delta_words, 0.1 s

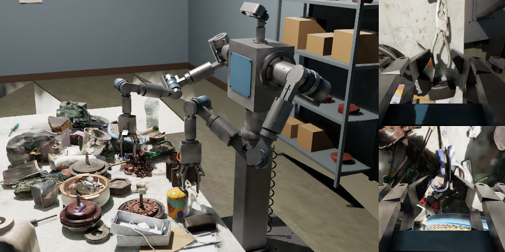R -311 886 1989, -2 100 0, -98 -2 17, 53. L 6 847 1548, 1 100 0, 98 -1 19, 48. Camera 909, 0 34 94, 100 0 0

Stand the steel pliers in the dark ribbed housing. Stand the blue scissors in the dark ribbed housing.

R left 3 up 4 cw 10 close 41 L left 1 up 51 away 12 tipaway 3 ccw 6 close 44
